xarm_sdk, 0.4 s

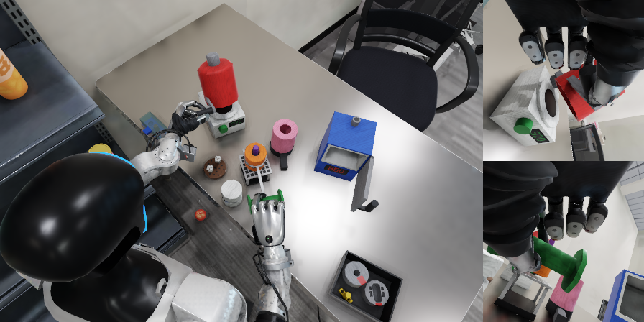R 250 -168 84, 70 34 -63, -55 -30 -78, 20, tips 14 -88 135, 13 -122 135, 15 -88 86, 26 -92 78, 38 -100 70. L 414 29 148, 63 -78 -2, 76 62 -17, 18, tips 7 87 129, 7 121 128, 11 95 81, 26 99 78, 41 102 69. Camera 1 -184 781, 43 13 -89, 28 -96 0
right.set_servo_cartesian([250.4, -168.0, 84.1, -128.8, -1.2, -62.9])
right.set_gripper_position(188)
right.move_thumb(13.6, -88.4, 135.0)
right.move_index(12.5, -122.2, 134.6)
right.move_middle(14.9, -87.8, 85.6)
right.move_ring(26.3, -92.4, 77.9)
right.move_little(38.0, -100.1, 69.8)
left.set_servo_cartesian([413.9, 28.8, 148.0, -96.8, 80.0, -147.8])
left.set_gripper_position(164)
left.move_thumb(6.7, 87.5, 129.0)
left.move_index(6.6, 121.3, 128.2)
left.move_middle(11.1, 95.0, 81.1)
left.move_ring(26.1, 99.1, 77.7)
left.move_little(40.5, 102.4, 68.6)

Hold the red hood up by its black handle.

right.set_servo_cartesian([250.4, -168.0, 84.2, -128.8, -1.1, -63.0])
right.set_gripper_position(0)
right.move_thumb(13.5, -88.2, 135.1)
right.move_index(12.6, -122.0, 134.5)
right.move_little(38.0, -100.1, 69.7)
left.set_servo_cartesian([440.1, 52.1, 193.0, -92.4, 79.5, -143.1])
left.set_gripper_position(83)
